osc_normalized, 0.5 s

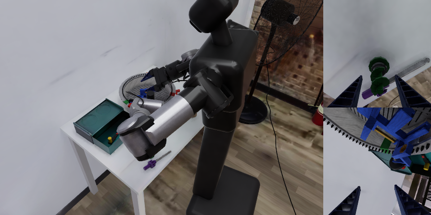R 387 -26 209, 76 33 -56, -61 65 -45, 59. L 218 234 59, 1 0 -100, -80 -60 -1, 59. Camera -151 858 1044, 31 -65 -70, -90 -44 1

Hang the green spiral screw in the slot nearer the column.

[0.000, 0.000, 0.000, 0.000, 0.000, 0.000, -0.14, -0.010, 0.009, -0.054, 0.000, 0.000, 0.000, -0.14]
